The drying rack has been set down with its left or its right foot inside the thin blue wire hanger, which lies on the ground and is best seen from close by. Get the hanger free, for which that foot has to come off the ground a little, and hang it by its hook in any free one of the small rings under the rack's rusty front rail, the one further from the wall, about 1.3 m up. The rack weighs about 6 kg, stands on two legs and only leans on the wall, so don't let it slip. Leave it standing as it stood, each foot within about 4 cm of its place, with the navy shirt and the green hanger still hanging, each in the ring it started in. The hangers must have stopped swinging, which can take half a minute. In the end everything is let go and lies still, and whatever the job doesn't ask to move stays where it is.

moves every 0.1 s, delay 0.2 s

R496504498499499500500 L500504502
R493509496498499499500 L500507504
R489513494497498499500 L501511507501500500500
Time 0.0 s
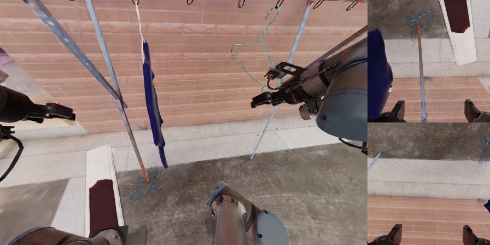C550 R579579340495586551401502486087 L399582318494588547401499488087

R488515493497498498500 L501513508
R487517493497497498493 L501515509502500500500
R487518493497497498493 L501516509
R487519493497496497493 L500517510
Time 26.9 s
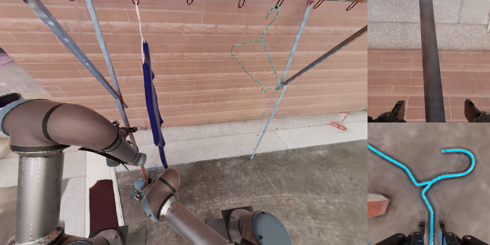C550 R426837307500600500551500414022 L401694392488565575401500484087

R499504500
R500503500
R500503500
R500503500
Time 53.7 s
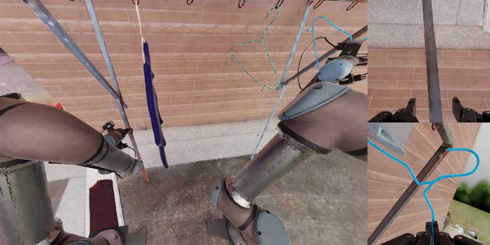C550 R710547406582502557555469422004 L404679379489564576401501485057

R515478507501500497496
R508489504
R505495502
R503498501
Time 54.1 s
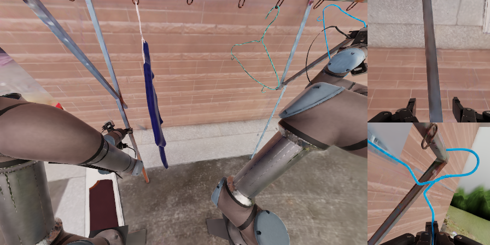C550 R714541409582499557554469422004 L404679379489564576401501485057

hold
hold
hold
hold
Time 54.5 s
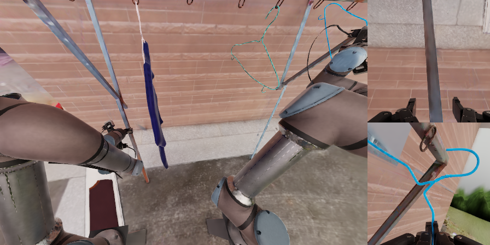C550 R715540409582498557554468422004 L404679379489564576401501485057

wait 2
R497500502
R495500504
R494500505
R493500506
R493499506
R493499506
R493499506
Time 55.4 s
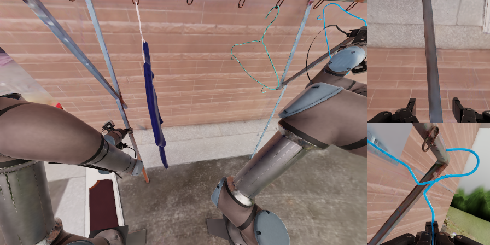C550 R714540410582498557554468422004 L404679379489564576401501485057

R494499505
R494499505
R495499505
R496499504
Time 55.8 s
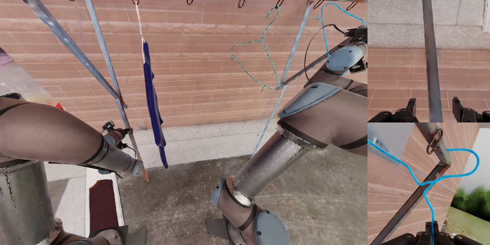C550 R712540411582498557554468422004 L404679379489564576401501485057

R496499504
R496499503
R496499503
R496499503
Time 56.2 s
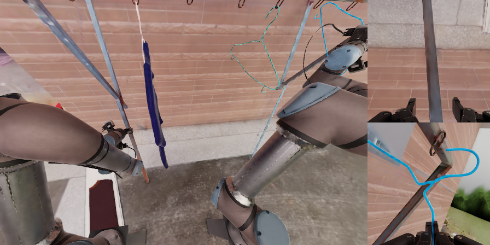C550 R711540412582498557554468422004 L404679379489564576401501485057

R496499503
R496500504
R496500504
R496500504
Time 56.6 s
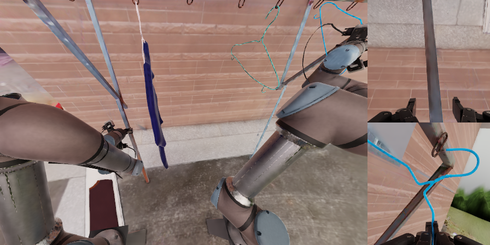C550 R711540413582498557554468422004 L404679379489564576401501485057

R496499504
R496499503
R497499502
R498499502
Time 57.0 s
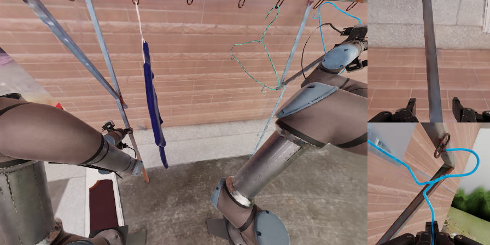C550 R710540413582498557554468422004 L404679379489564576401501485057

hold
hold
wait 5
R498503504
R495505508
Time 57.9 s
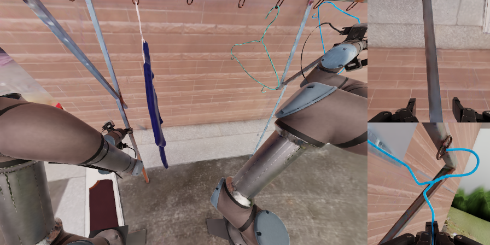C550 R710540414582498557554468422004 L404679379489564576401501485057

R493507511499500498496
R492507513
R495506509496500496496
R498504504493500495496
R501503499491500494496
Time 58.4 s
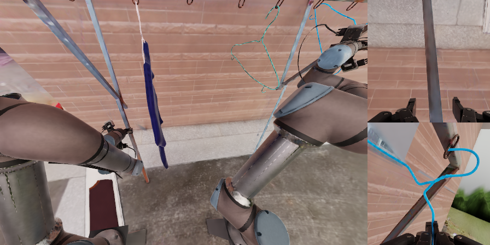C550 R708541417582498557554467422004 L404679379489564576401501485057

R503502495490500493496
R504502493489500492496
R505501492489500492496
R505499491489500492496
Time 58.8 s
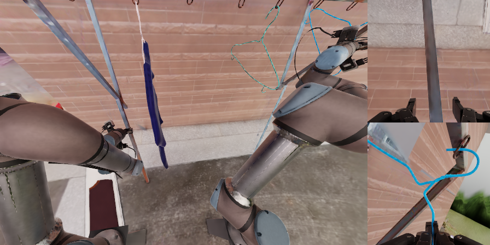C550 R708542417582498557552458425004 L404679379489564576401501485057

R505499491489500492496
R505499490489500492496
R506498490489500492496
R506498490489500493496
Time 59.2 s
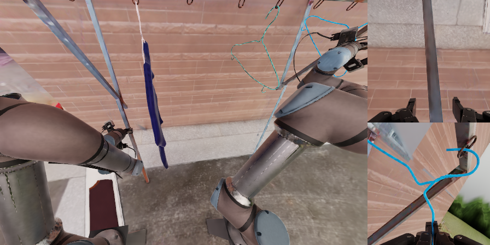C550 R709543415582498558549448430004 L404679379489564576401501485057

R506498490489500493496
R506498489488500493496
R506498489488500493496
R506498489488500492496
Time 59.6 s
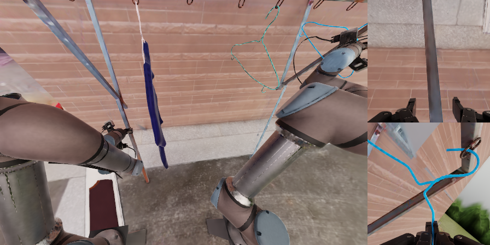C550 R711542413582498558545439435004 L404679379489564576401501485057

R506498490489500493496
R505498492492500494496
R504497492492500494496
R504497493493500495496
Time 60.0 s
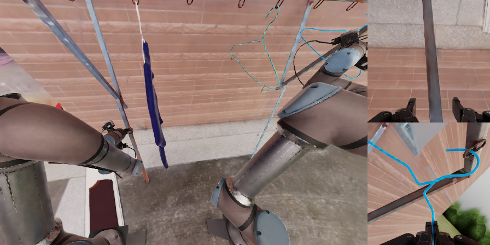C550 R712542411581499558541430442004 L404679379489564576401501485057

R504497493493500495496
R503497493493500495496
R503497494493500496496
R503497494494500496496
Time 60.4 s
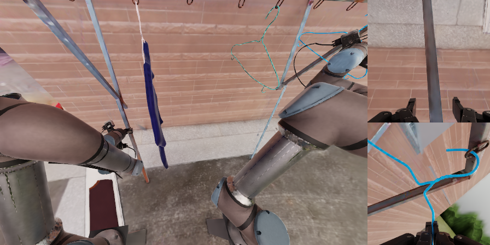C550 R713542409581499558538425445004 L404679379489564576401501485057

R503497494494500496496
R502498495496500497496
R502498495496500497496
R502498496496500498496
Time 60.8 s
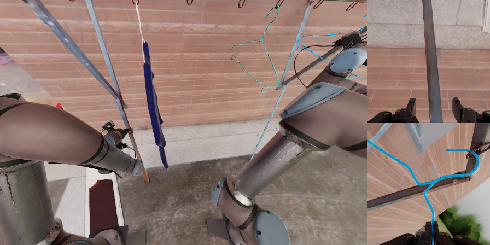C550 R714541408581499558535421449004 L404679379489564576401501485057

R502498496496500498496
R502498496496500497496
R502498495496500497496
R502498496497500497496
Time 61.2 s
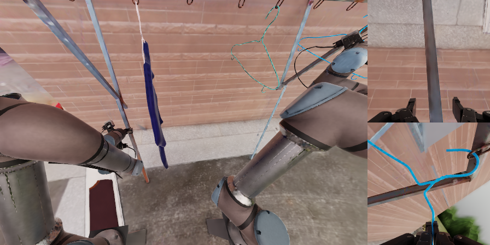C550 R714541408581500558534419452004 L404679379489564576401501485057

R502498496497500497496
R502498496497500498496
R502498496496500498496
R502498496496500498496
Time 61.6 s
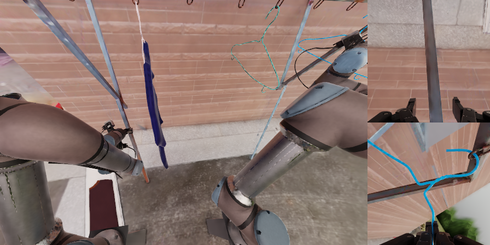C550 R715540407581499558532417454004 L404679379489564576401501485057

R502498496496500498496
R501499497497500498496
R501499497
hold
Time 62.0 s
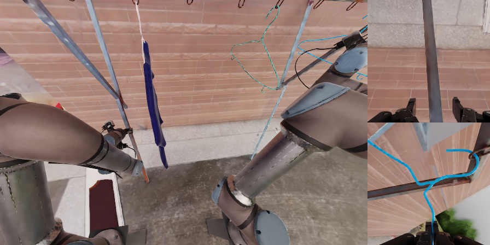C550 R715540406581500558530415457004 L404679379489564576401501485057

hold
hold
hold
hold
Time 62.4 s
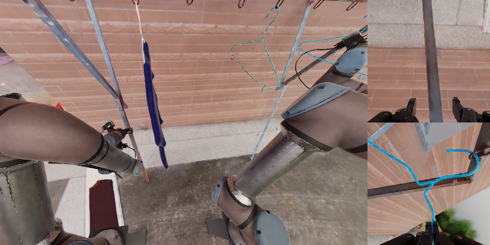C550 R715540406581500558530414458004 L404679379489564576401501485057

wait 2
R500500500501500501531
R500501500501500501531
R500501500501500501531
R500500500500500500531
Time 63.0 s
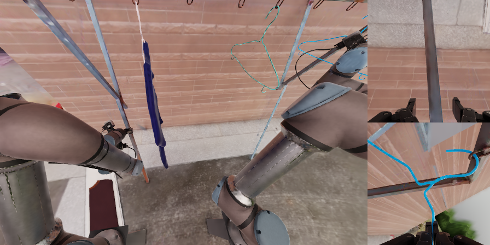C550 R715540406581500558530414458008 L404679379489564576401501485057

R500500500500500500522
R500499500500500500508
hold
hold
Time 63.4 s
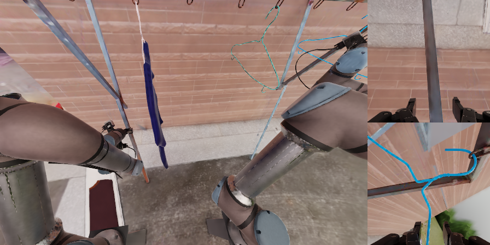C550 R715540406581500558530415458034 L404679379489564576401501485057

hold
hold
hold
hold
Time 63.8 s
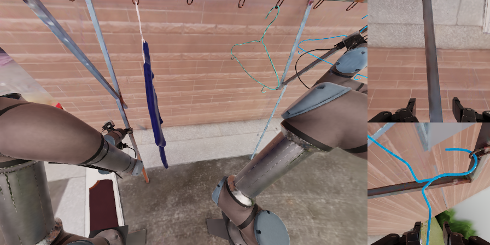C550 R715540406581500558530415458034 L404679379489564576401501485057

hold
hold
hold
hold
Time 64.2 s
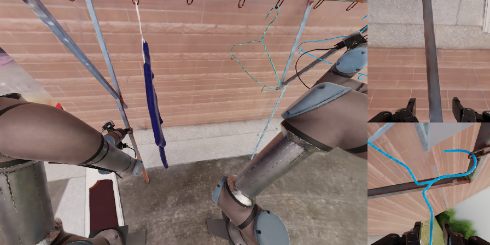C550 R715540406581500558530415458034 L404679379489564576401501485057

hold
hold
R497500495
R489499480
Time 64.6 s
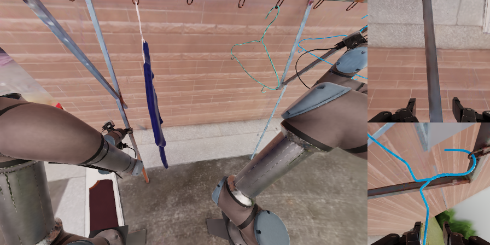C550 R715540406581500558530415458034 L404679379489564576401501485057

R477499461
R467500445
R461502438
R464503445
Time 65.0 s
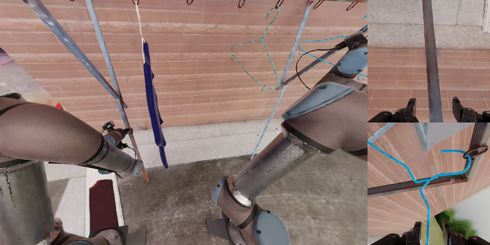C550 R712539400581500558530415458034 L404679379489564576401501485057

R473504460
R483503476
R491503487
R495502494
